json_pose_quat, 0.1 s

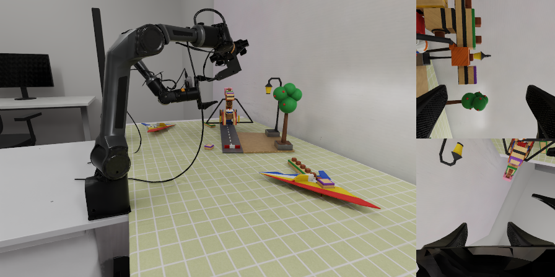R 461 12 371, 59 79 -17, -77 49 -40, 62. L 438 144 231, 99 -11 13, -13 1 99, 97. Camera 32 -842 319, 35 89 -28, 93 -36 1
{"right": {"position": [0.461, 0.012, 0.371], "rotation": [0.623, -0.478, 0.598, 0.163], "gripper": 0.062}, "left": {"position": [0.438, 0.144, 0.231], "rotation": [0.557, 0.493, 0.438, 0.504], "gripper": 0.097}}

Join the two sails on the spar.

{"left": {"position": [0.439, 0.144, 0.210], "rotation": [0.548, 0.504, 0.459, 0.485]}}
